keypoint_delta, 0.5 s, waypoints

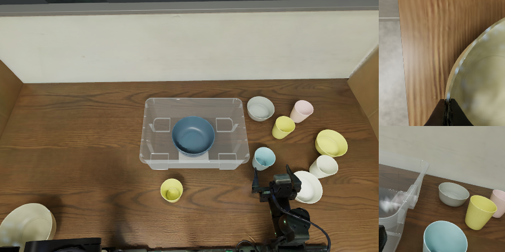R 269 701 231, -2 8 100, 97 -23 3, 93. L -512 782 -22, -33 93 17, 2 -17 98, 4. Camera 883, 1 87 49, 100 -1 0

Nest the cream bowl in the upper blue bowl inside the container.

R500500500496500500504498500 L501495501493497497493495506
